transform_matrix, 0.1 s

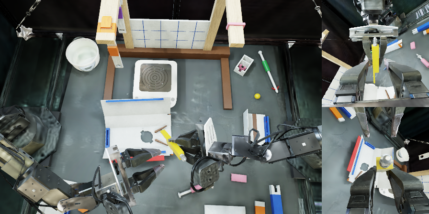R -40 -3 197, 14 88 -46, 70 24 67, 18. L -90 34 236, 41 -91 -11, -71 -24 -66, 32. Camera -183 23 836, 36 2 -93, 5 -100 0
right matrix: -0.697 0.704 0.136 -0.040 0.416 0.243 0.876 -0.003 0.584 0.667 -0.462 0.197; gripper: 0.018
left matrix: -0.574 -0.710 0.408 -0.090 -0.349 -0.238 -0.906 0.034 0.741 -0.663 -0.111 0.236; gripper: 0.032

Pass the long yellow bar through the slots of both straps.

right matrix: -0.697 0.704 0.134 -0.040 0.415 0.244 0.876 -0.003 0.584 0.667 -0.463 0.197; gripper: 0.004
left matrix: -0.581 -0.708 0.402 -0.090 -0.348 -0.230 -0.909 0.036 0.736 -0.668 -0.112 0.236; gripper: 0.033
